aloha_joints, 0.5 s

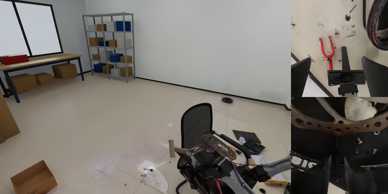R joints 51 96 49 -5 7 11, 251 -20 55, 48 40 -78, 62 -79 -3, 23. L joints 12 85 110 -87 5 11, 271 357 335, 48 1 -88, 0 -100 -1, 87. Camera -65 853 1127, 81 -40 -43, -44 -90 0
[0.203, 1.477, 1.917, -1.523, 0.086, 0.185, 1.00, 0.893, 1.681, 0.859, -0.080, 0.122, 0.194, 0.26]

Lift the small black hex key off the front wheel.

[0.203, 1.477, 1.917, -1.523, 0.086, 0.185, 1.00, 0.898, 1.716, 0.856, -0.038, 0.125, 0.185, 0.27]
